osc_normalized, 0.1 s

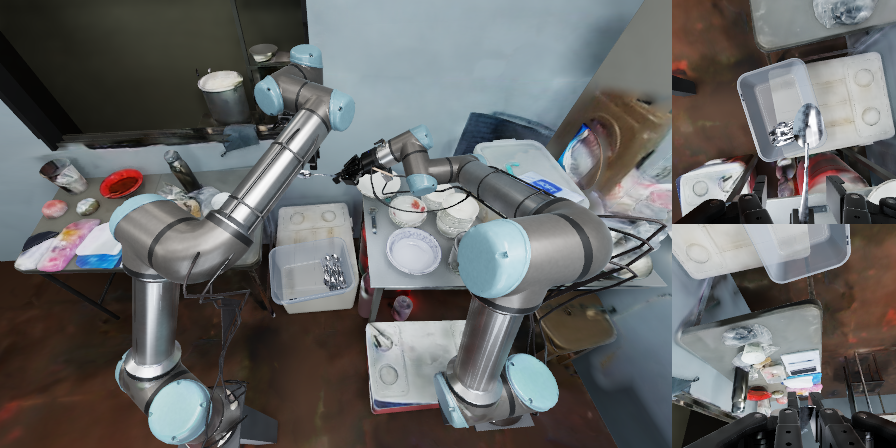R 627 3 310, 15 80 -58, -98 19 1, 13. L 628 73 388, 0 0 -100, 99 -17 0, 52. Camera -97 50 971, 62 -3 -78, -7 -100 -1

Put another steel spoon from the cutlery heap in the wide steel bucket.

[0.100, -0.270, 0.027, -0.037, 0.037, -0.135, 1.00, 0.000, 0.000, 0.000, 0.000, 0.000, 0.000, -0.19]
